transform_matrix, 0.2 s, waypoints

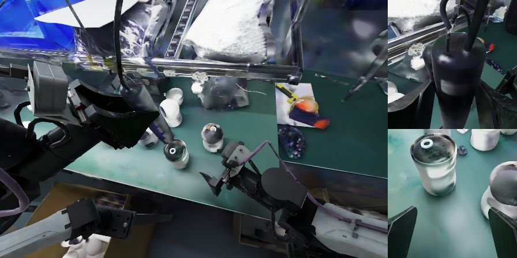R 202 -11 247, 52 84 -17, 85 -53 0, 87. L 233 121 475, 73 -68 7, -69 -73 0, 46. Camera 60 -24 695, 49 16 -86, 13 -99 -11
right matrix: 0.089 0.851 0.518 0.202 0.139 -0.526 0.839 -0.011 0.986 -0.003 -0.165 0.247; gripper: 0.087
left matrix: -0.051 -0.686 0.726 0.233 0.053 -0.728 -0.683 0.121 0.997 0.003 0.074 0.475; gripper: 0.046

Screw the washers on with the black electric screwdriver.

right matrix: 0.037 0.847 0.530 0.207 0.054 -0.531 0.846 0.038 0.998 -0.003 -0.065 0.236
left matrix: -0.048 -0.679 0.732 0.233 0.041 -0.734 -0.678 0.121 0.998 -0.002 0.063 0.475; gripper: 0.002
